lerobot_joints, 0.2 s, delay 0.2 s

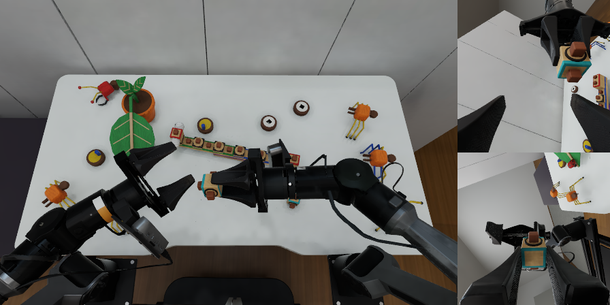R joints 34 66 -41 90 48 5, 149 5 336, 5 98 -21, -36 -18 -92, 31. L joints -32 45 -23 60 -30 9, 179 82 354, 55 -83 2, -36 -26 -90, 86. Camera -1 -1 854, 38 -1 -93, -2 -100 1
{"right_j1.pos": 33.8, "right_j2.pos": 66.4, "right_j3.pos": -41.4, "right_j4.pos": 89.6, "right_j5.pos": 48.4, "right_j6.pos": 4.8, "right_grip.pos": 31, "left_j1.pos": -32.2, "left_j2.pos": 45.4, "left_j3.pos": -23.5, "left_j4.pos": 60.1, "left_j5.pos": -29.7, "left_j6.pos": 9.0, "left_grip.pos": 86}

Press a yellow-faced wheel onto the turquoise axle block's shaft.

{"right_j1.pos": 33.8, "right_j2.pos": 66.4, "right_j3.pos": -41.4, "right_j4.pos": 89.6, "right_j5.pos": 48.4, "right_j6.pos": 4.8, "right_grip.pos": 0, "left_j1.pos": -30.3, "left_j2.pos": 52.6, "left_j3.pos": -32.2, "left_j4.pos": 53.7, "left_j5.pos": -18.5, "left_j6.pos": 7.0, "left_grip.pos": 86}
